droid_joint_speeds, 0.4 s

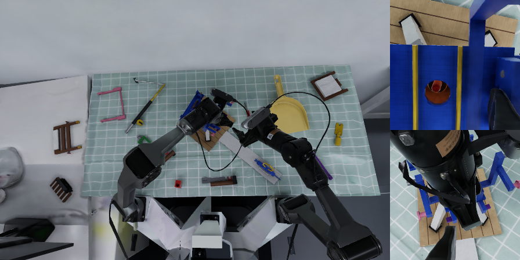R joints 22 60 -50 24 35 -31, 274 -129 269, 58 50 -64, 65 -76 0, 84. L joints -46 117 -103 4 65 -19, 335 -38 148, 23 -14 -96, -51 -86 1, 14. Camera 0 -11 1062, 30 6 -95, 1 -100 -6

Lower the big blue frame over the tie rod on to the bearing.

[0.00, 0.00, 0.00, 0.00, 0.00, 0.00, 0.15, 0.00, 0.01, 0.08, 0.00, -0.09, -0.01, 1.00]
